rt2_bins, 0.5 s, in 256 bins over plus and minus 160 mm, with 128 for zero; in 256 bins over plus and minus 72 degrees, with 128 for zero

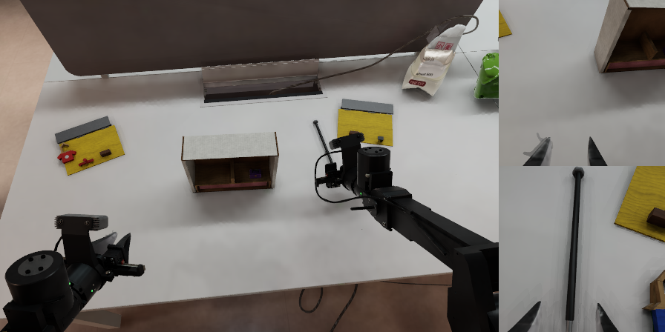R 568 -251 35, 75 11 -65, 14 -99 -1, 38. L 363 231 171, 80 -23 -56, -19 -97 14, 25. Camera 164 0 748, 51 -3 -86, -6 -100 0

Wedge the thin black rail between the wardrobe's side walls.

0 142 130 110 128 128 128 147 136 73 145 61 123 126 181
